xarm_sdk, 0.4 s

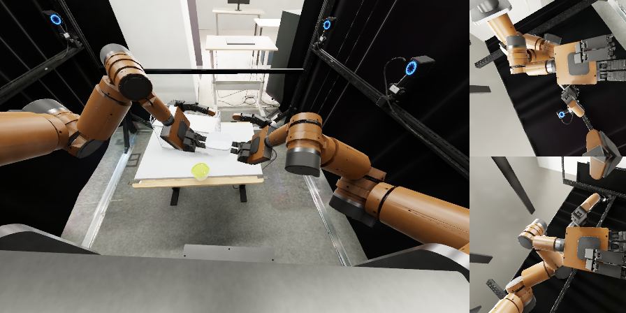R 599 12 404, 28 89 37, 20 -43 88, 150, tips -96 -45 167, -186 -206 106, -164 -229 95, -37 -90 44, -19 -109 36. L 612 95 406, 13 -99 7, -25 -10 -96, 151, tips -94 46 167, -187 207 102, -165 232 93, -37 90 43, -18 109 35. Base. Head 0 50. Camera 96 -4 835, 64 0 -77, 4 -100 3
right.set_servo_cartesian([599.2, 12.2, 403.5, 67.4, -17.1, 169.6])
right.set_gripper_position(850)
right.move_thumb(-95.6, -45.4, 167.5)
right.move_index(-186.1, -205.6, 105.6)
right.move_middle(-164.0, -228.7, 94.6)
right.move_ring(-36.9, -90.1, 43.5)
right.move_little(-18.5, -109.0, 36.0)
left.set_servo_cartesian([612.1, 95.4, 405.6, -85.8, -14.9, -173.4])
left.set_gripper_position(850)
left.move_thumb(-93.6, 45.7, 166.9)
left.move_index(-187.1, 207.4, 101.8)
left.move_middle(-165.0, 231.7, 93.4)
left.move_ring(-36.7, 90.4, 43.1)
left.move_little(-18.4, 109.1, 34.7)
base.move(0.0, 0.0, 0.0)
head.move(0.0, 49.8)

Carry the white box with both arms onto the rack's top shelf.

right.set_servo_cartesian([599.2, 12.2, 403.5, 67.3, -17.1, 169.7])
right.move_thumb(-94.9, -45.3, 167.4)
right.move_middle(-164.0, -228.7, 94.3)
right.move_ring(-37.3, -90.3, 42.8)
right.move_little(-18.8, -109.2, 35.5)
left.set_servo_cartesian([612.1, 95.4, 405.6, -85.8, -14.9, -173.3])
left.move_thumb(-94.1, 46.0, 166.8)
left.move_index(-186.9, 207.4, 102.4)
left.move_middle(-164.6, 231.6, 94.1)
left.move_ring(-36.7, 90.5, 43.1)
left.move_little(-18.7, 109.3, 34.3)
base.move(18.6, 1.3, 1.5)
